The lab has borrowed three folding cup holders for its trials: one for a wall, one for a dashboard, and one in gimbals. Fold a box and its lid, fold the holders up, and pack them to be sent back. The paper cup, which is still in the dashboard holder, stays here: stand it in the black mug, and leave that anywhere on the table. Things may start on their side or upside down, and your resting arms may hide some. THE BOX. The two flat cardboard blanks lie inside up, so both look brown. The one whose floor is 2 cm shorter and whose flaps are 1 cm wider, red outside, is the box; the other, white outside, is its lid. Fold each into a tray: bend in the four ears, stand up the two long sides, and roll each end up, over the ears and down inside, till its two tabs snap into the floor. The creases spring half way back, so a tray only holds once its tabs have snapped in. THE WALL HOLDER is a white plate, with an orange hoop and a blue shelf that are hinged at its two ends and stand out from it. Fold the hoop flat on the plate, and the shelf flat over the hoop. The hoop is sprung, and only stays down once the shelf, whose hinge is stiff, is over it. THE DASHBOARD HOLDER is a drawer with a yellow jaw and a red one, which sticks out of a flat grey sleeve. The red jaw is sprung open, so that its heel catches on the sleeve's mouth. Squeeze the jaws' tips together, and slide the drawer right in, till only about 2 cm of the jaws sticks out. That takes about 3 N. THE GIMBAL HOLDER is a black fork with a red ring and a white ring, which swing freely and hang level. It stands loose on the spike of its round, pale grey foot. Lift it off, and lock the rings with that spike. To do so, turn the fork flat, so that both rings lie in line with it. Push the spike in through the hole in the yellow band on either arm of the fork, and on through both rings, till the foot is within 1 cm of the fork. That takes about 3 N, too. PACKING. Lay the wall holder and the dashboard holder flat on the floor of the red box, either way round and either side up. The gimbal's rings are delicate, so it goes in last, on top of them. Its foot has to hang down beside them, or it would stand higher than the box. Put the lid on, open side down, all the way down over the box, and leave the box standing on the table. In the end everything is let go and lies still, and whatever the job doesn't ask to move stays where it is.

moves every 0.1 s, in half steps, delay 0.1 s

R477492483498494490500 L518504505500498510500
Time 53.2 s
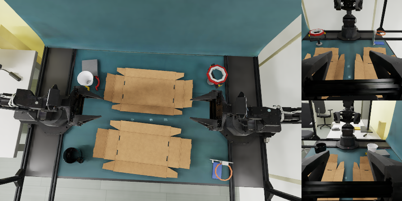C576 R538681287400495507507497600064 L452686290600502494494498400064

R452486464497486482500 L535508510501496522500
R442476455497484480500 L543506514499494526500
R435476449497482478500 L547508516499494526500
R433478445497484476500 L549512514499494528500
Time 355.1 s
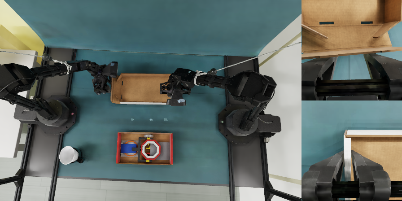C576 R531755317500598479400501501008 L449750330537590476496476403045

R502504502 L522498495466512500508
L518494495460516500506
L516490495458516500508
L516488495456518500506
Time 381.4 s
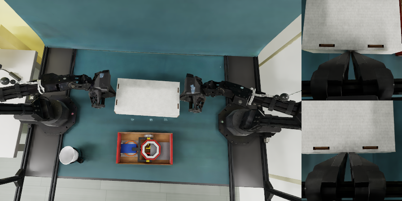C576 R533719305440580502507502600000 L461716309561579497498498400000

R462474424505492484500 L528478421507506516500
R464478426506492496500 L526480419506506504500
R464480426506494508500 L524482419504504492500
R466482428505496514500 L522486421503504488500
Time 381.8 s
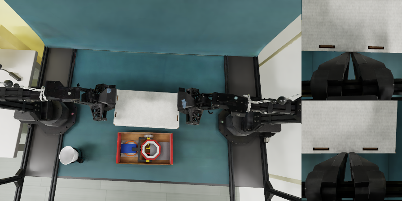C576 R532720292452588502505501600000 L460718296549587499498500400000

R468488423503494514500 L520490421501504486500
R470492421503496514500 L518494419501504486500
R472496425503496514500 L518496423501504486500
R474500423503494514500 L518498421501504486500
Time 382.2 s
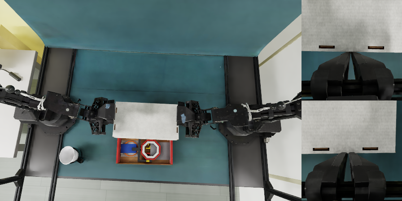C576 R531722279452587503505500600000 L459720282549587499498500400000

R476502425503496512500 L514502423501502488500
R478502429502494510500 L515502429501504488500
R480498451502494510500 L516496451502504490500
R480496461500496510500 L516494459500504490500
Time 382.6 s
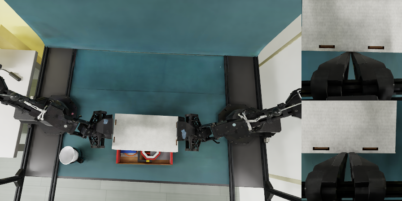C576 R531725266450586503503499600000 L458723270551586500499501400000

R480496465500498508500 L516494461500502492500
R480498465500498508500 L516494459500504492500
R480496467500498508500 L518490463500504492500
R481492471500498508500 L516488469500502492500
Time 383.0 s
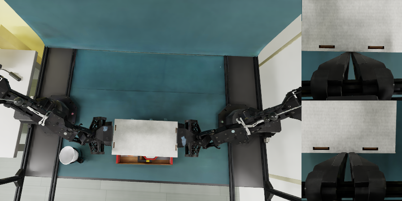C576 R530727261449586503504499600000 L458725264551586501498502400000

R481488475498498506500 L517486473498502492500
R481488477498498506500 L517486475498502492500
R479486477498498508500 L517488475498502492500
R479488475498498508500 L517486473498502492500
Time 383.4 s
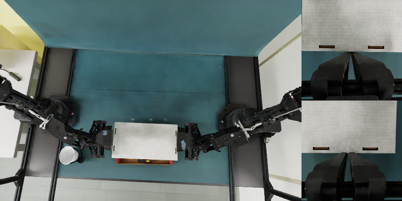C576 R530728258449586503503498600000 L458726261551586501499502400000

R481486477498498508500 L517484475498502492500
R479484483498498508500 L517484483498502492500
R479482489498498506500 L517482487498502492500
R480480491498500508500 L516482491500502494500
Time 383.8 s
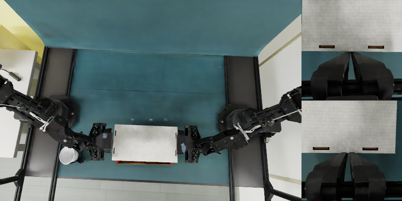C576 R530729256449586503503498600000 L458727259552585501498502400000

R480480491498500508500 L516482491498502494500
R480482493498498508500 L518482491498502494500
R480480493498498506500 L518482491498502492500
R482482493498498506500 L518480491498502492500
